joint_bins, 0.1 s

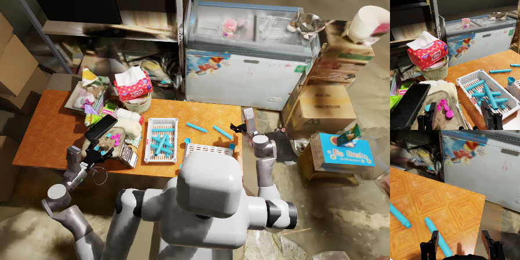R joints 2 16 -6 -116 3 60 16, 499 -175 164, 75 27 -60, 34 -94 1, 70. L joints 51 16 -71 -123 -39 20 -66, 257 443 304, 90 -35 -27, -37 -93 -3, 70. Camera -125 30 1257, 46 2 -89, 7 -100 1

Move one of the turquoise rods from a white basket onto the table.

146 134 109 147 124 124 147 255 128 128 128 128 128 128 128 255
